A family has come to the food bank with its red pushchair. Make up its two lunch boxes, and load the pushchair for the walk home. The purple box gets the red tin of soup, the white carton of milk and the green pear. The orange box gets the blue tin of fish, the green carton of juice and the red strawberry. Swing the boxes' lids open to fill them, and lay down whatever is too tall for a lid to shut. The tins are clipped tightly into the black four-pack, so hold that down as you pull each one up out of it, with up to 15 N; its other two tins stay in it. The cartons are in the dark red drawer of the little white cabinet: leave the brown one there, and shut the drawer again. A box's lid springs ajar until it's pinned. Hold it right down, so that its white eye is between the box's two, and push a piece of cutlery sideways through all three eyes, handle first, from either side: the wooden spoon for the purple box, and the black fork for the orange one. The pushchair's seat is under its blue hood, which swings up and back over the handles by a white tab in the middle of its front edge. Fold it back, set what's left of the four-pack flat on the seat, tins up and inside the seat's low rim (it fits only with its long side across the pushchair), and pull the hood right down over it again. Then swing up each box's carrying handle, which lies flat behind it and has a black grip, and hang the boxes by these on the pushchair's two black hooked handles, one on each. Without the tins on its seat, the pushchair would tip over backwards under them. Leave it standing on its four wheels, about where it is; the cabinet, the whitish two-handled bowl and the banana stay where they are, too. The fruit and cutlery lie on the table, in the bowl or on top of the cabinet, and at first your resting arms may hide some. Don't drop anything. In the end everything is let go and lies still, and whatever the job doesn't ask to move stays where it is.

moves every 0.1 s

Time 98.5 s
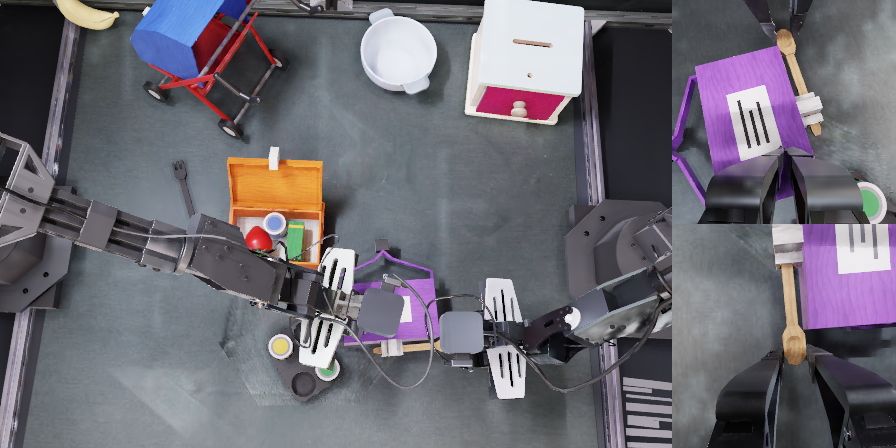C574 R541724272449586497497501600016 L512720278556582488522499598000

R499499499 L495509497
L495510498
L495510498
R499498499 L494510498
L494510497
L495510497
L495509497
L494511497501501503500
L494510497
L495496497
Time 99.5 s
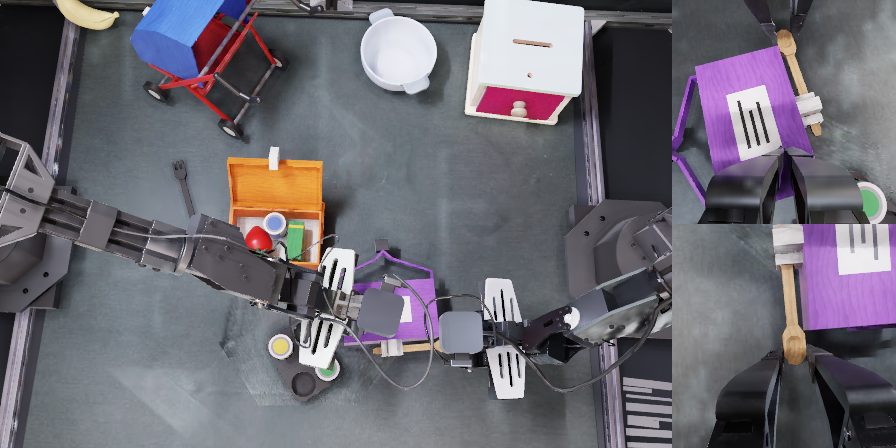C574 R541724271449586497497501600016 L512720278555583488522499598000

L496482496
L498473497
L502465496
L504472497
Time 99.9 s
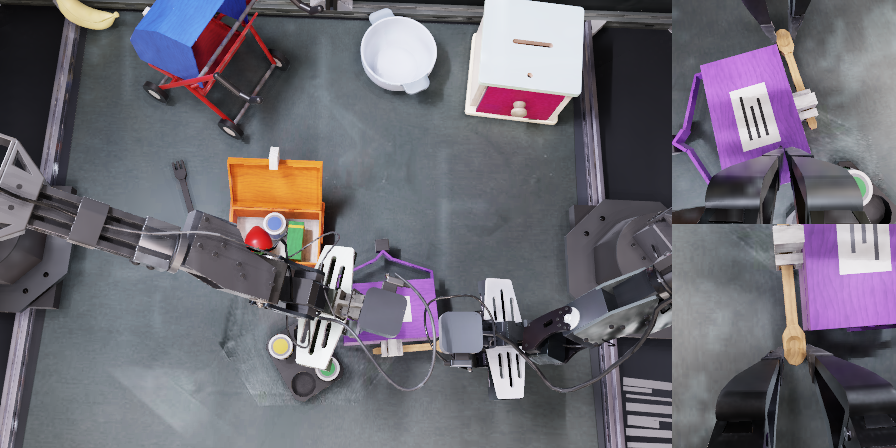C574 R541724271449586497497501600016 L510715278551585489522499598000

L504481497
L503488497
L503489497
L504489498
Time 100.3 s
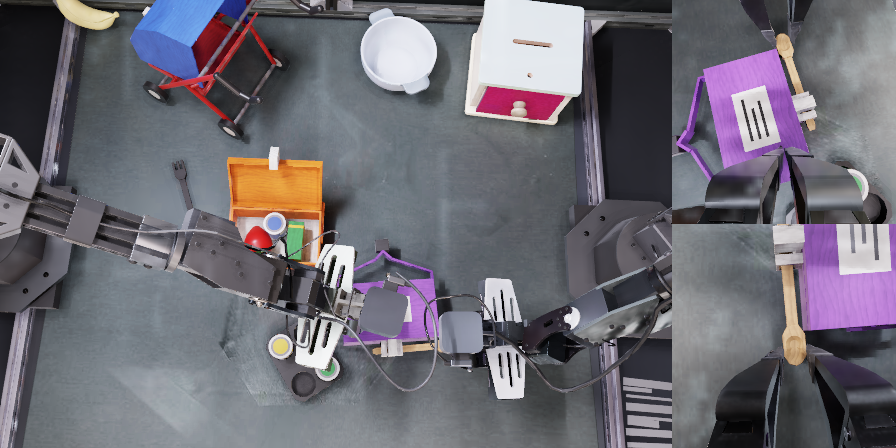C574 R541724271448586497497501600016 L510713278552585489522499598000

L504489498
L503492498
L501495499
L500497499
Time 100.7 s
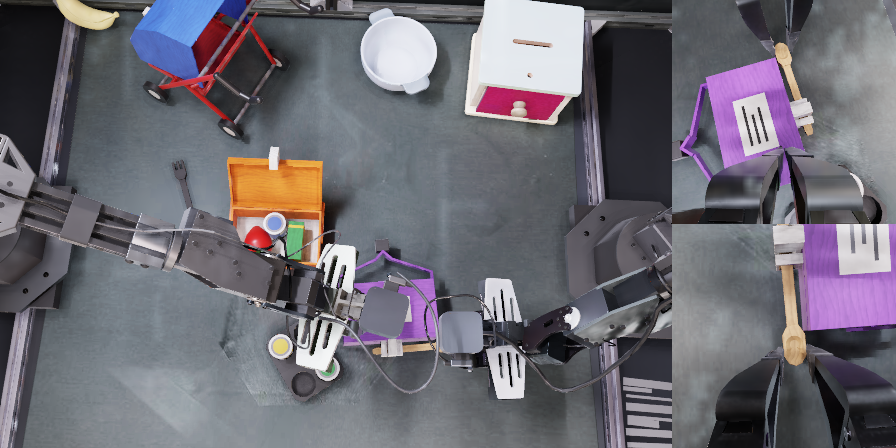C574 R541724271448586497497501600016 L511711277553584489522499597000

hold
hold
hold
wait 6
R500500500501501500517 L483495507501505502500
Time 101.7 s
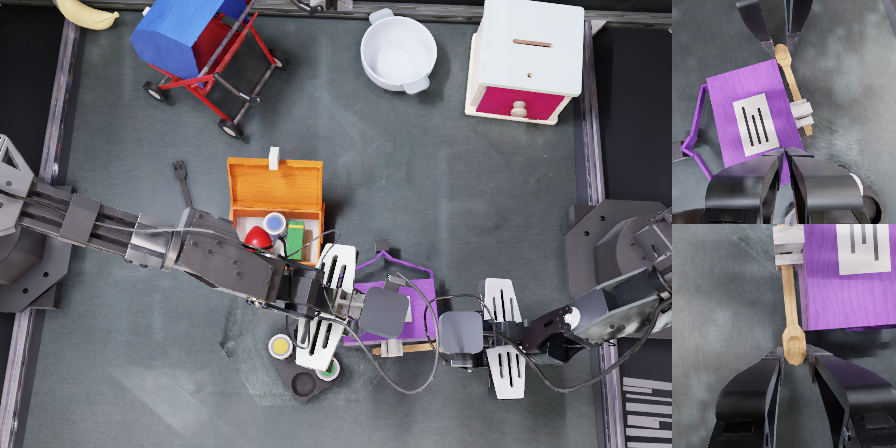C574 R541724271448586497497501600017 L510710277553584488524498597000

R501501500501501500517 L467491513503510504500
R500500500500500500512 L449493521506517508500
L439499528509522512500
R504484506 L435505532511527515540
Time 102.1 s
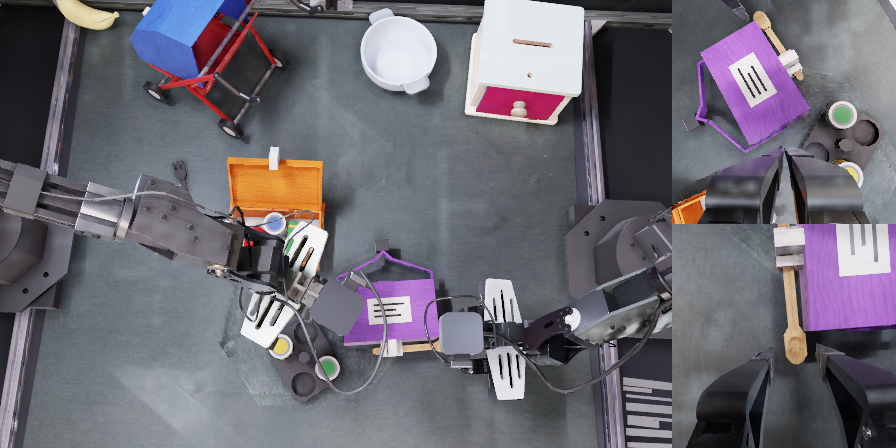C574 R541723271448586497496501600031 L494706284543589485549491587005

R508467512 L436507533511530517540
R503462523 L437513536512531518529
R496467532499503499500 L439516538512531518509
R490473539499503499500 L441520541511529517500
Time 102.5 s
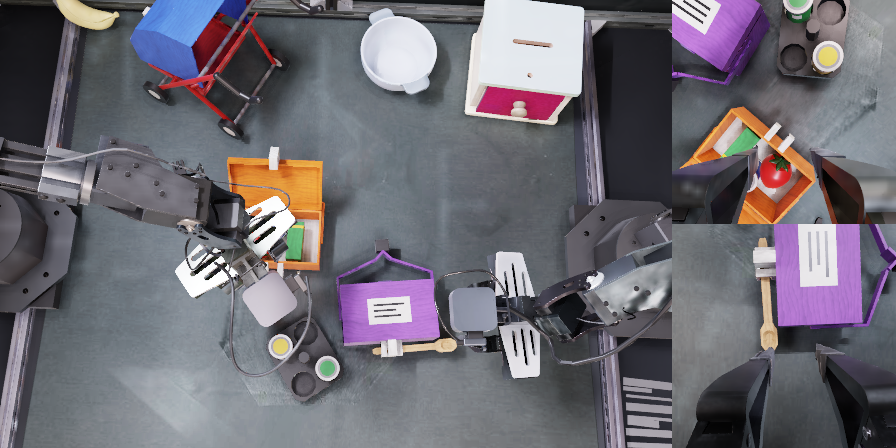C574 R542711279448586497493499600031 L474707297520597488582490556039

R487475540 L441522544511527516500
R485476541498502499468 L441522545509520513500
R484476541497501500468 L441522545506513511500
R482473546497501500482 L443522546503506508500
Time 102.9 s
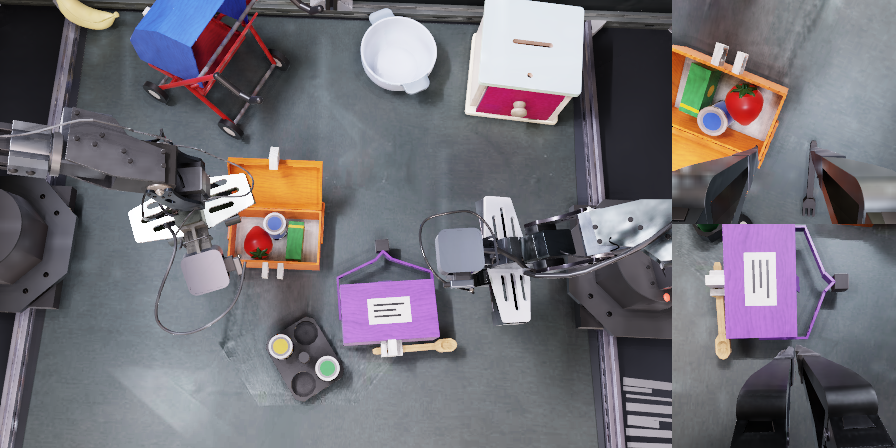C574 R537702295449586497491498600000 L456712313507600495595495532039

R480470550497501500500 L443523547501501506500
R472471555497500500500 L451520551500498504500
R466476556497499499500 L459518554499497504500
R454488552497500500500 L472517549499497504500
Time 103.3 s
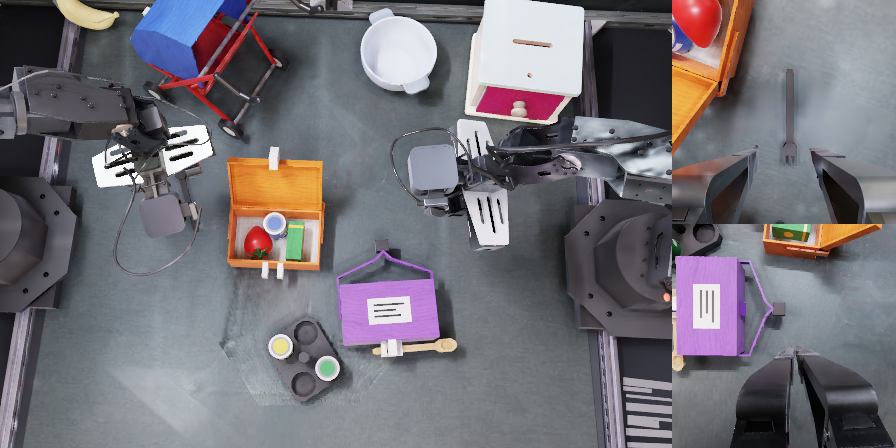C574 R528693315449586495488499599000 L443716332506600498595495530039

R445498546497499500500 L481518540498497504500
R438509539497498500500 L488523522498498504500
R435514535 L492526510497498504500
R435518533498499500500 L494521501497498504500
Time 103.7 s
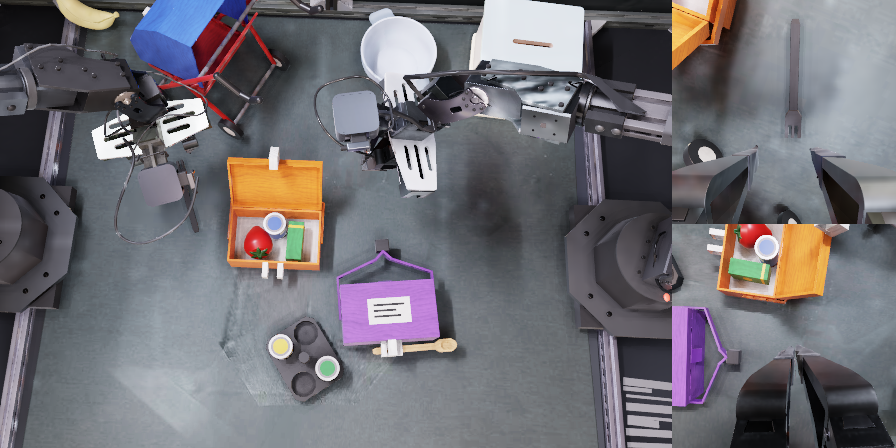C574 R507696329450586491484501599000 L441720341506600498595495531039

R434518533499498501500 L492516498497498504500
R444521529 L491512497497498504500
R454523525 L491511497497498504500
R472522516 L491511496497499504500
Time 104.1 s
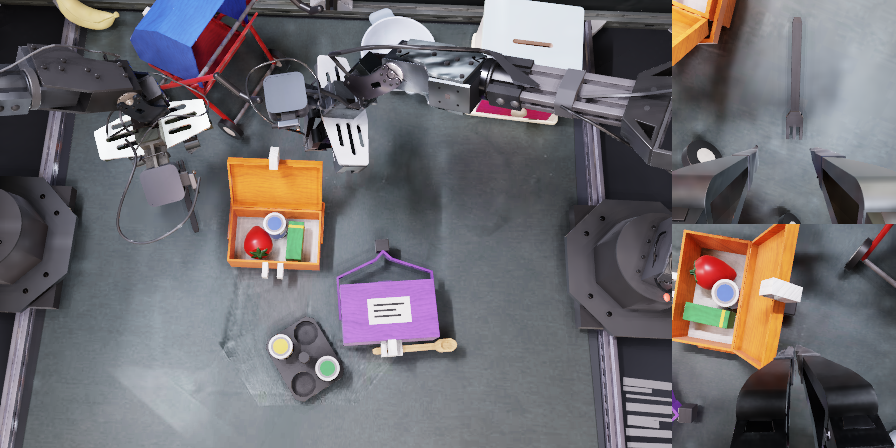C574 R489705339450586490482501598000 L441721341506600498595495531039

R486520509 L491511496497499504500
R494511505 L493508497498499503500
R498504503 L496505499
R499500502 L498503499
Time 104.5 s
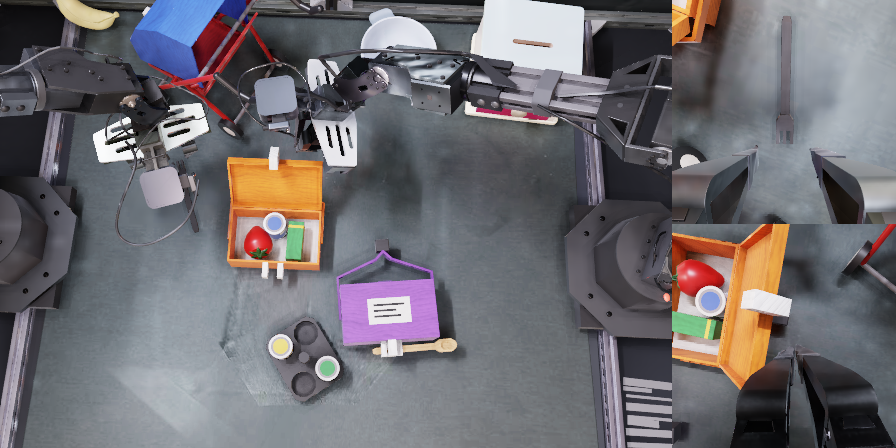C574 R487709340450586490482501598000 L439723341503600496595498532039

R500499502
hold
hold
R501499502
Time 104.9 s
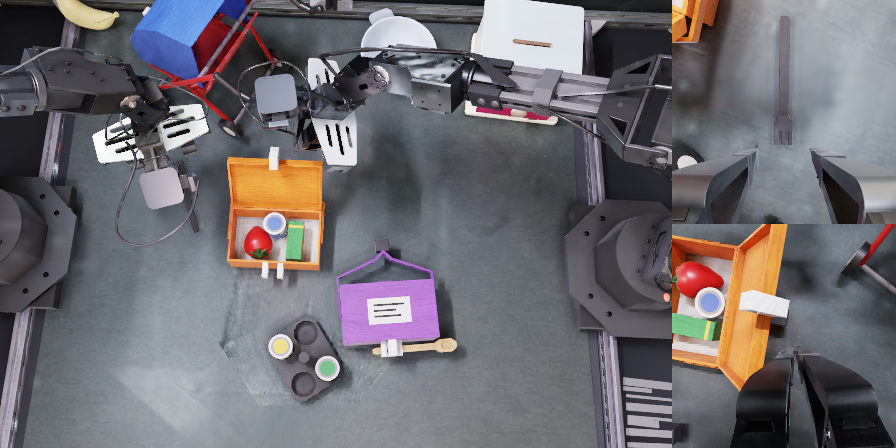C574 R487709340449586490483501598000 L439723340503600496595499532039

hold
hold
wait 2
R501498486 L501511500
R501495472 L500522500
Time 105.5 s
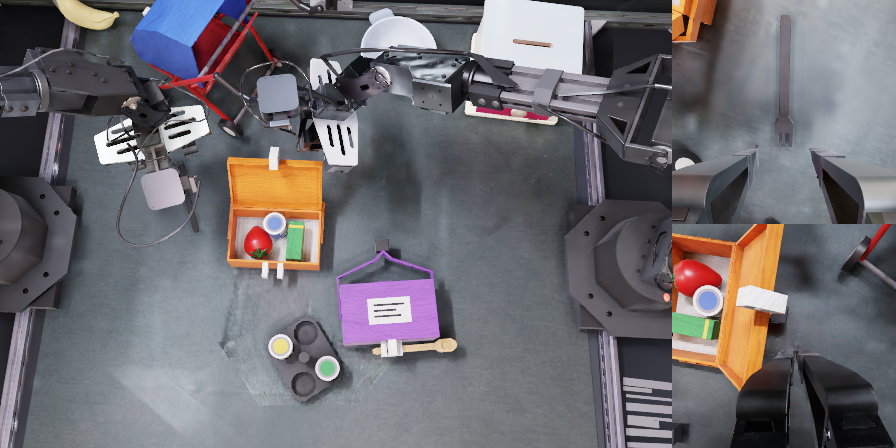C574 R488710339450586490484502599000 L439725341503600496595499532039

R499486459501504503500 L500523500
R497479450501508505500 L500519501
R496480453502513507500 L500514500
R498484461503516508500 L500510500
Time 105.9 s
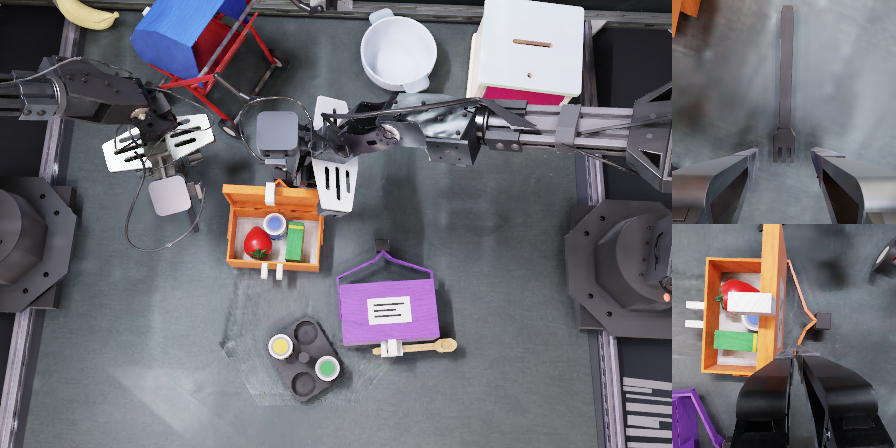C574 R487707325446584498499502600000 L439732341503600496595499533039

R498489472504515509500 L499508500
R498490478504513509500 L500507500
R499494482503512507500 L499505500
R500496483503510507500 L499503500
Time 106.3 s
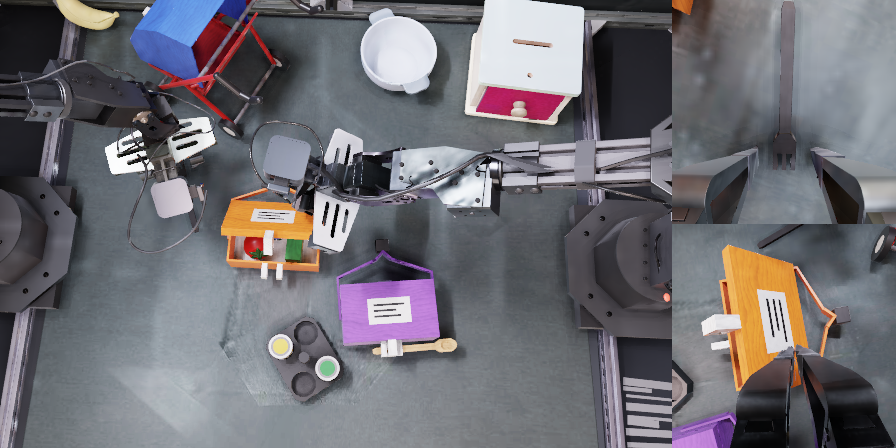C574 R486706318441580512520501598000 L439734341503600496595499533039

R501498485504509506500
R501499485504508506500
R501500486504507506500 L499500500500501500469
R501502485504507505500 L499500500500501500469
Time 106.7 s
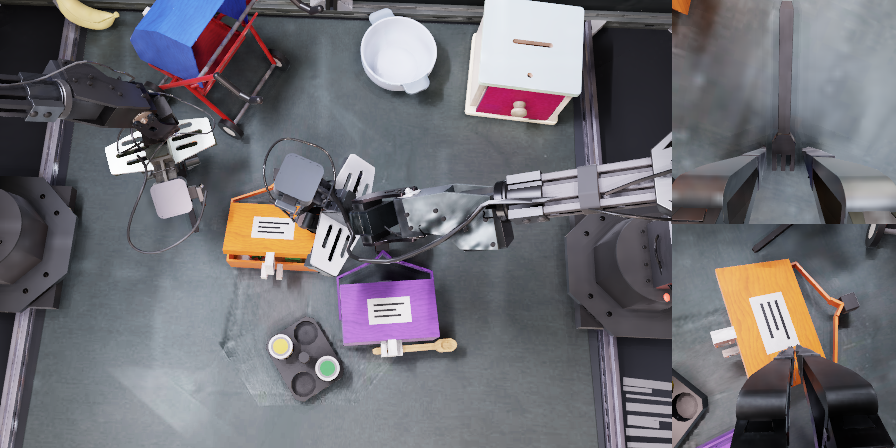C574 R487708313439576522535502594000 L439734340503600496595499532022

R501504486504508505500 L499500500500500500482
R502508485504509505500 L501499501500500500492
R502517486504510504500 L500500501500500500492
R502524486505511504500 L500500500500500500492
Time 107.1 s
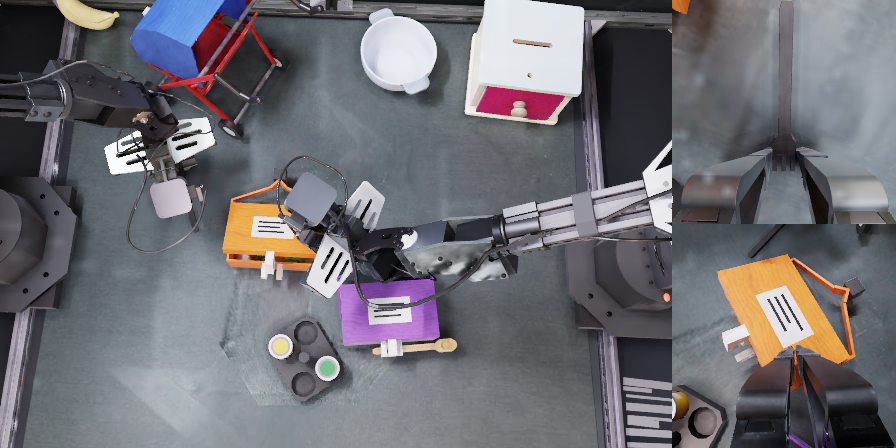C574 R488710309438571532550504587000 L439734341503600496595499532017

R501526487505507502500
R501527489505503501500
R502525493504500500500
R504523495503499499500
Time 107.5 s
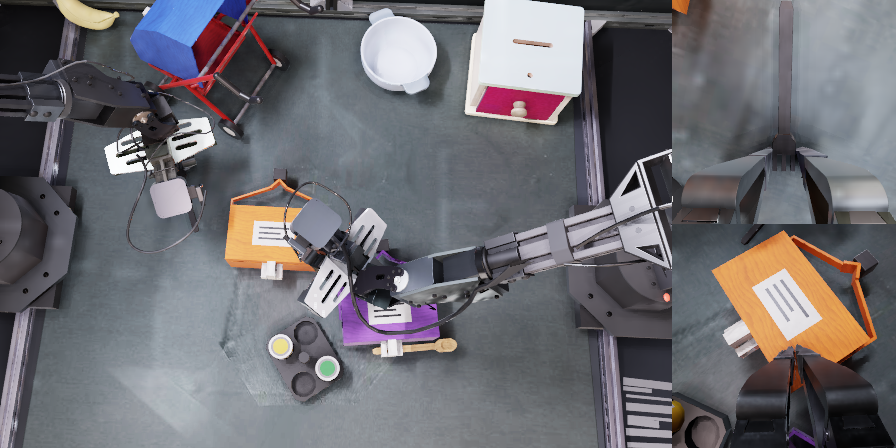C574 R488718306438569538555503583000 L439734341503600496595499532017

R503515496502498499500
R504512497502498498500
R504512498502498497500
R504512497501499497500
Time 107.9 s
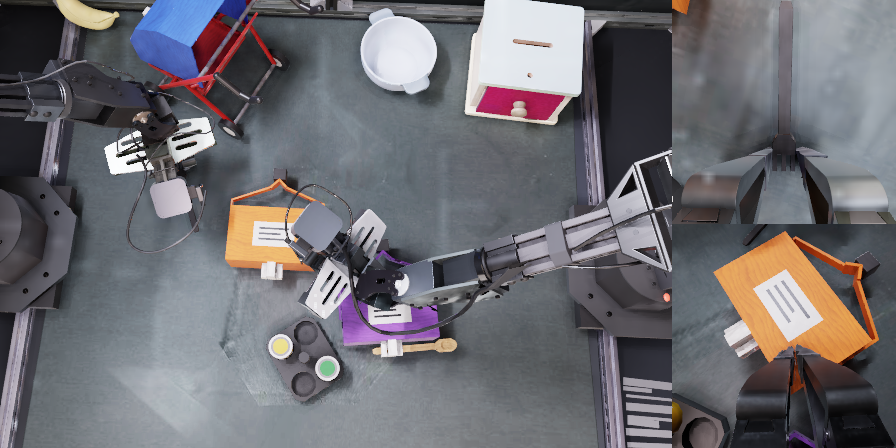C574 R488718306437568538555503584000 L439734341503600496595499532017

R504512497501499497500
R504512497501499497500
R504512497
R504512497
R504512497501499497500
R504512497
R504512497501499497500
R504512497
R504512497501499497500
R504512497501499497500 L500487499498500499490
R504512497 L501474497495500498490
R504512497 L501464481496491498490
R504512498501499497500 L502461465499481499490
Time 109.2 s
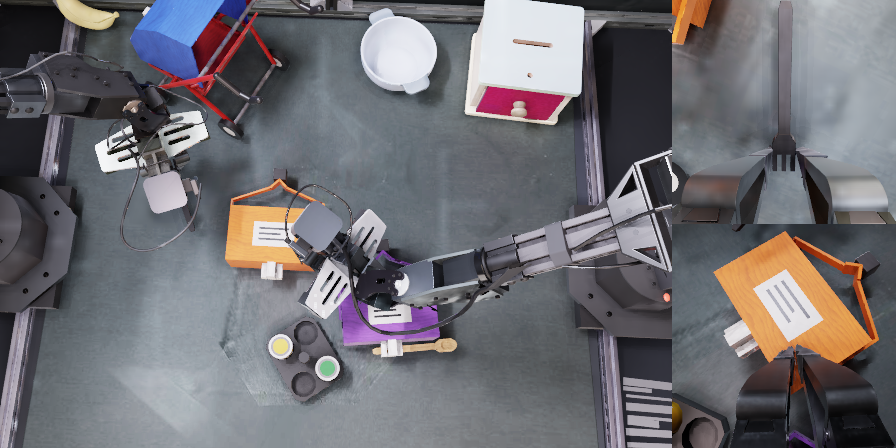C574 R488718306437568538555503584000 L438726337504600492591500541017

R504512497 L504465455501477499490
R504512497501499497500 L501471454501477500490
R504512497501499497500 L499476458500476501490
R504512497 L498478461500476501490
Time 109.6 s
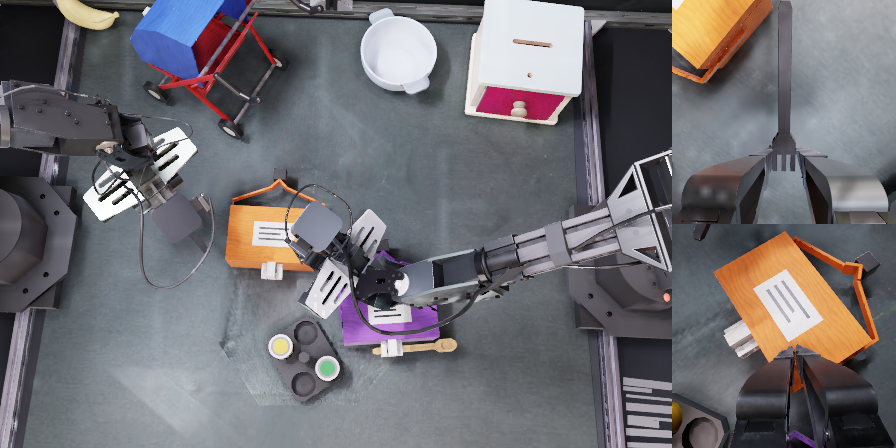C574 R488718306437568538555503584000 L438716321506600494573500569017

R504512497 L499478462500475501490
R504512498501499497500 L500478462501475501490
R504512497 L502477464501475500490
R504512497 L503477463501476499490
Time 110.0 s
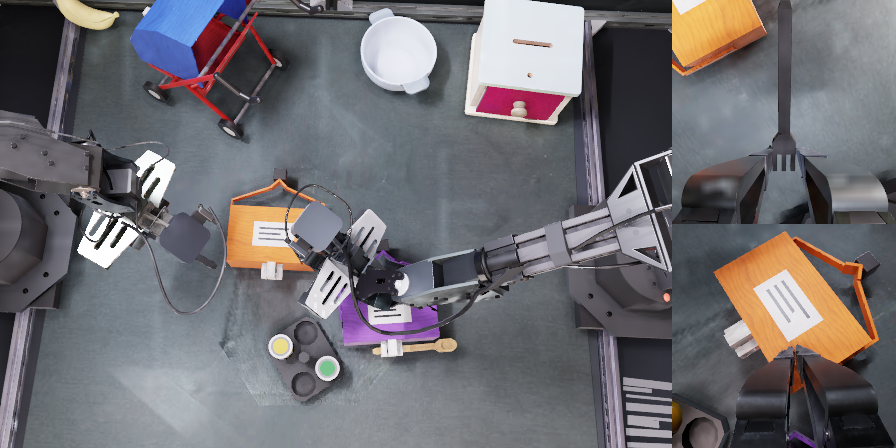C574 R488718306437568538555503584000 L437709308505600497544501590017

R504511498 L503500469501474500490
R504512497 L504523475501472500490
R504512497 L506540487501475500490
R504512498 L506547495501479500490
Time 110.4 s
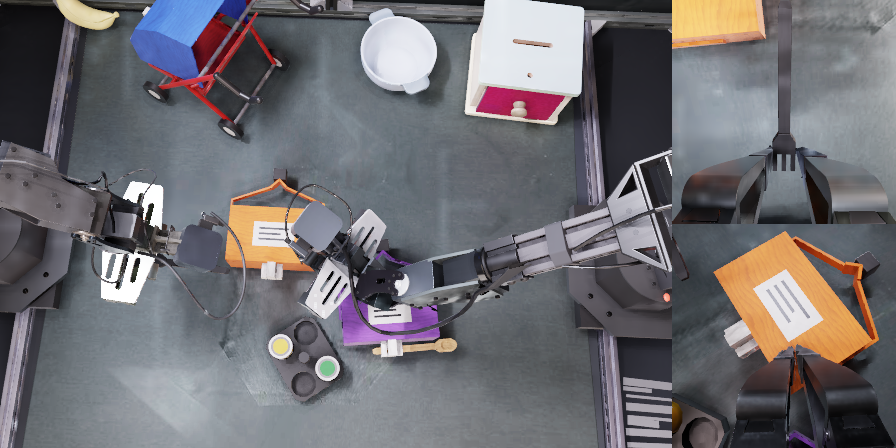C574 R488718306437568538555503584000 L438717300505600499511500599017

R504512497 L511535499501488500490
R504511498 L516522500501495499490
R504511498 L516511500
R504511497 L518504500
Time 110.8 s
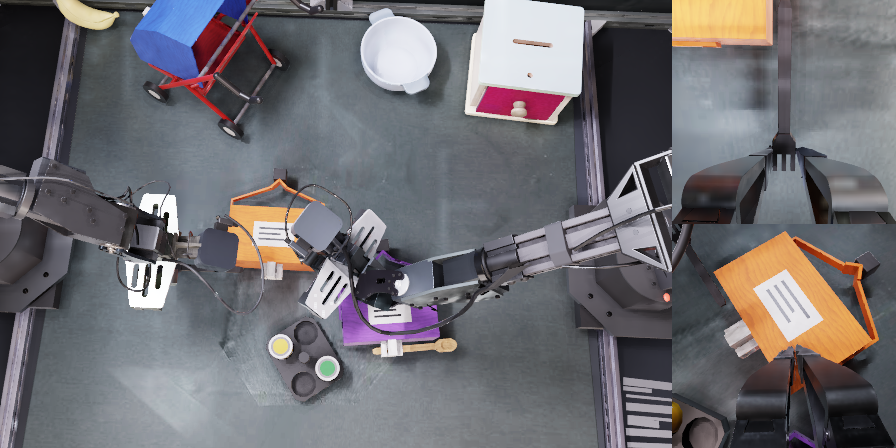C574 R488718306437568538555503584000 L441726300504600500503500600017

R504512498 L514499500
R504512498 L510498500
R504511498 L506498501
R504512498 L506497501
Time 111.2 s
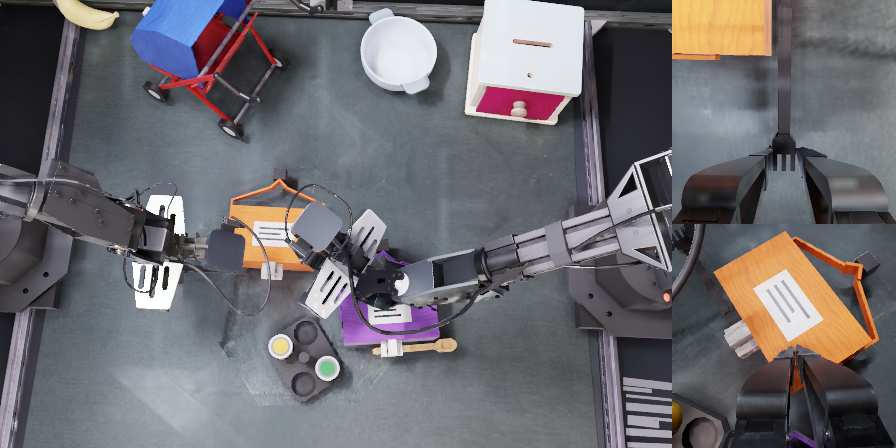C574 R488718306437568538555503584000 L443726300504600500504499600017

R504512497 L505498501
R504512497501499497500 L506498501
R504512498 L505498500
R504512498 L503499500
R504512498
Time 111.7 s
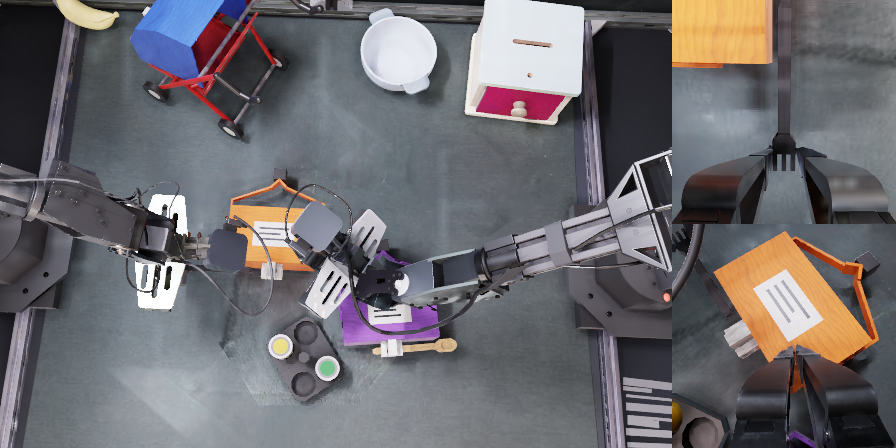C574 R488718306437568538555503584000 L444726300506600501504499600017

R504512497501499497500
R504512497501499497500
R504512497501499497500
R504512498 L501499500
R504512497501499497500 L504499499500501500490
R504512498 L505499499
R504512498 L505499500500502501490
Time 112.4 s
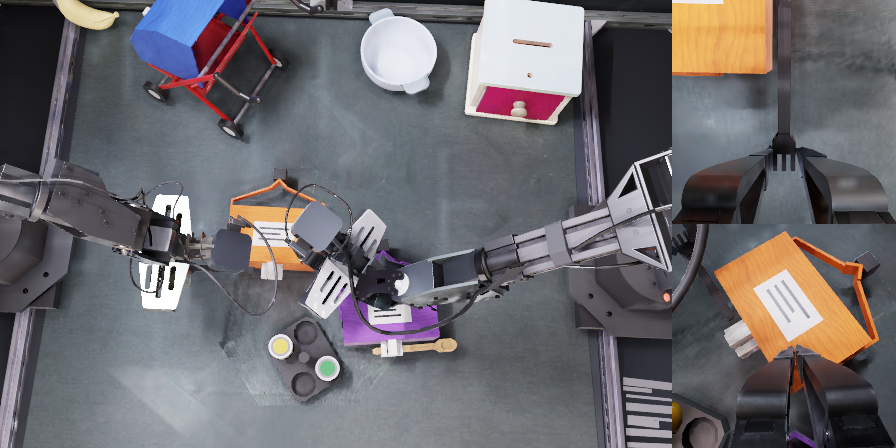C574 R488718306437568538555503584000 L445725299506600501504499600017

R504512498 L504500500
R504512498 L503500500
R504512497 L503500500
R504512498 L503500500
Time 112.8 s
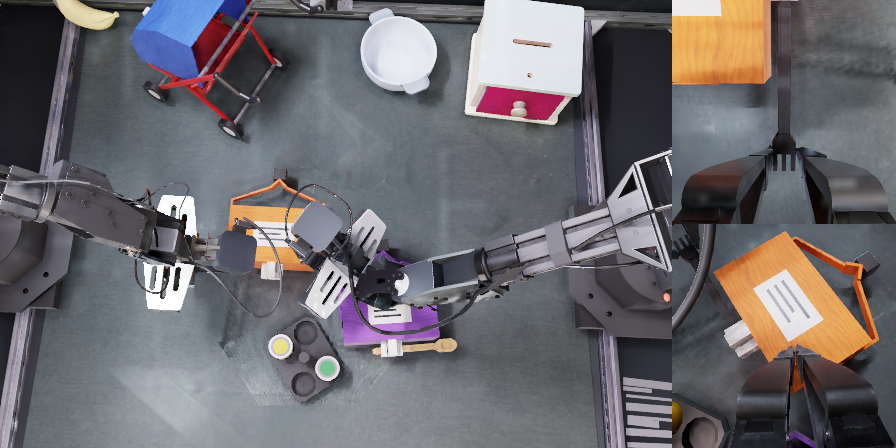C574 R488718306437568538555503584000 L447725299505600501505499600017

R504512498 L503499500
R505513497501499497500 L504500500
R504512498 L505500500
R504512497501499497500 L506500500
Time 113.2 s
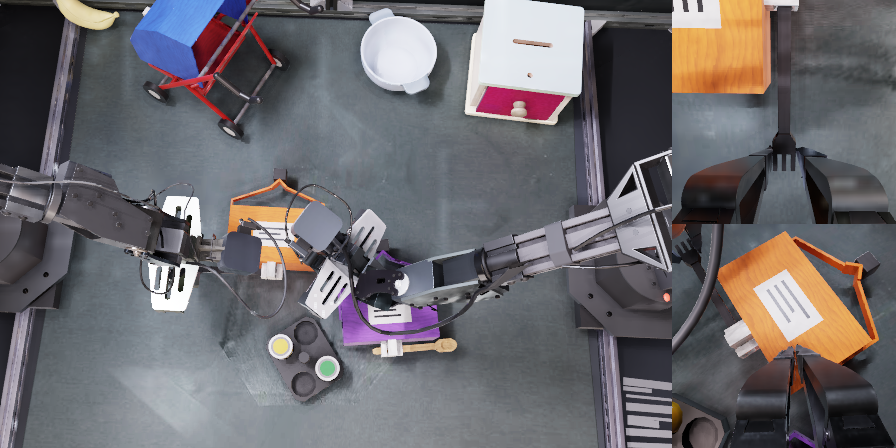C574 R488718306437568538555503584000 L448725299505600501505499600017

R504512497501499497500 L507500500
R504512497501499497500 L509499501
R504512498 L508499501
R504512497 L507500500
